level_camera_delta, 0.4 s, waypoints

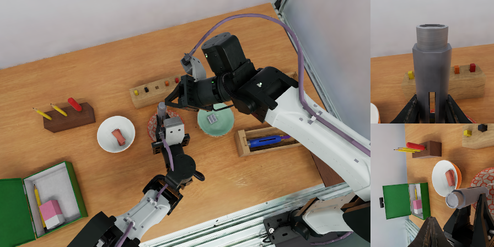R -37 524 225, -81 59 5, 59 79 17, 0. L -63 631 221, -30 8 95, 95 13 29, 23. Camera 759, 0 95 31, 100 0 0

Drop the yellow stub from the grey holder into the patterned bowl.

R487494503502499506500 L501486501509497490489
